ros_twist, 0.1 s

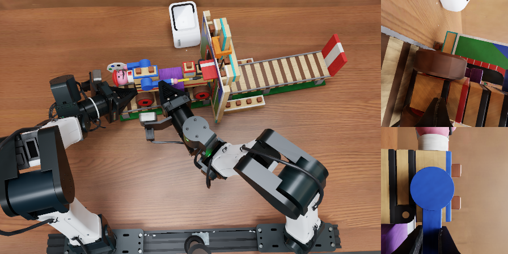R 378 85 172, 88 47 1, 1 -3 100, 13. L 389 173 108, 50 -80 -32, 30 -18 94, 0. Camera 22 33 910, 31 -2 -95, -3 -100 1

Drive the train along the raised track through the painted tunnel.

right_twist: {linear: {x: 0.004, y: 0.000, z: 0.003}, angular: {x: 0.00, y: 0.00, z: 0.00}}
right_gripper: {position: 0.036}
left_twist: {linear: {x: -0.002, y: -0.004, z: 0.001}, angular: {x: 0.00, y: 0.00, z: 0.00}}
left_gripper: {position: 0.000}
